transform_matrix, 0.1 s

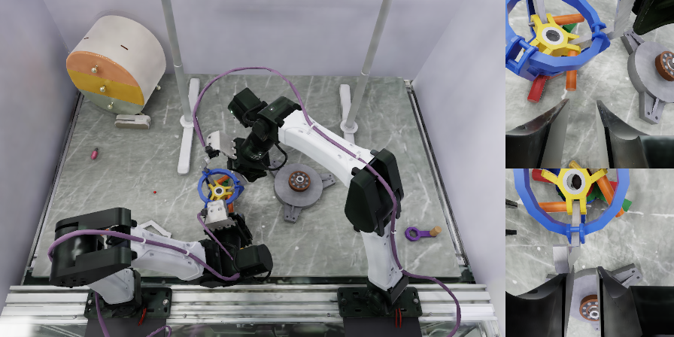R 296 18 129, -6 40 -92, 100 9 -2, 24. L 192 53 78, 96 -1 -29, 10 -93 37, 30. Camera -175 42 954, 51 -4 -86, -1 -100 4
right matrix: -0.070 0.996 -0.056 0.296 0.915 0.087 0.395 0.018 0.398 -0.023 -0.917 0.129; gripper: 0.024
left matrix: 0.270 0.099 0.958 0.192 0.379 -0.925 -0.011 0.053 0.885 0.366 -0.288 0.078; gripper: 0.030

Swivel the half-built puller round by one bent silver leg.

right matrix: -0.099 0.993 -0.057 0.294 0.905 0.113 0.410 0.009 0.414 -0.011 -0.910 0.141; gripper: 0.025
left matrix: 0.363 0.012 0.932 0.189 0.227 -0.971 -0.076 0.083 0.904 0.239 -0.356 0.080; gripper: 0.039
